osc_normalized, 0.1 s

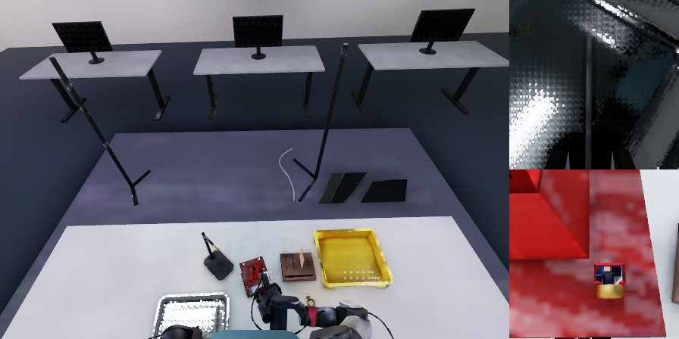R 303 -31 102, 61 20 -77, 32 -95 0, 7. L 92 290 43, 31 -42 -85, -80 -60 0, 25. Camera -84 -27 1337, 69 3 -73, 1 -100 -3

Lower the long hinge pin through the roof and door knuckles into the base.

[0.000, 0.000, 0.000, 0.000, 0.000, 0.000, 1.00, 0.008, -0.011, -0.020, 0.000, 0.000, 0.000, -0.06]
